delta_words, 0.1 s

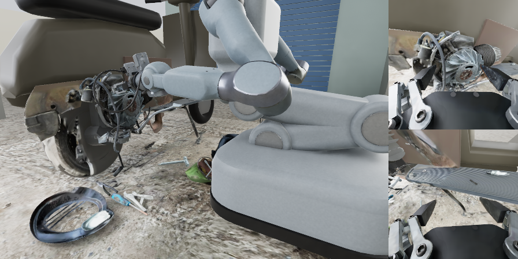R 66 180 1547, -81 58 12, 16 2 99, 101. L -296 79 963, -62 17 76, 74 -21 64, 101. Camera 551, 0 26 96, 100 1 0

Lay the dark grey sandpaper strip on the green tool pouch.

R close 3 L left 1 down 1 near 2 tipaway 0 open 1
